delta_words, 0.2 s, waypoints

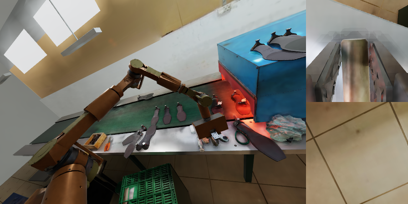R 463 962 -130, 21 94 27, 77 1 -64, 84. L 118 586 380, 2 97 -26, -99 -1 -10, 17. Base. Head 45 40. Camera 617, -21 47 86, 92 40 0

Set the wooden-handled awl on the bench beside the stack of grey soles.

R right 0 L up 12 close 17 B500500500 E500500
